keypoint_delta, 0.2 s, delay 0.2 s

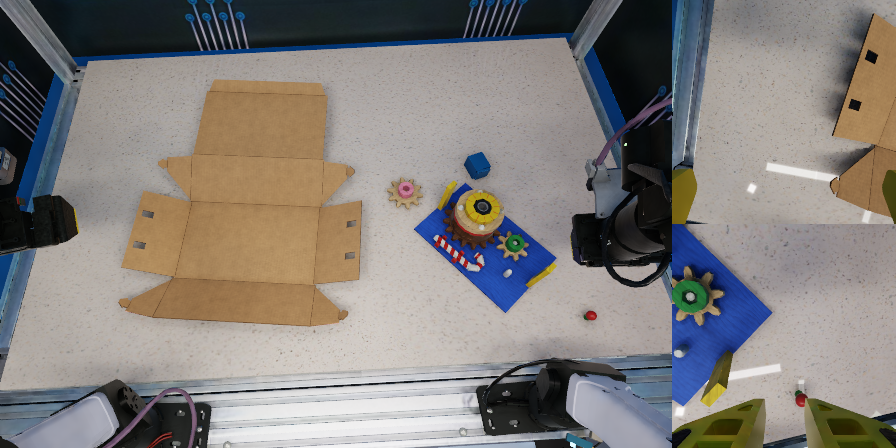R 366 556 219, 21 96 21, 98 -21 -4, 19. L -423 505 225, -8 94 33, 97 1 23, 93. Camera 696, -1 91 42, 100 1 0

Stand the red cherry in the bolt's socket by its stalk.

R566520460460502468444518436 L500500500505500501496500499
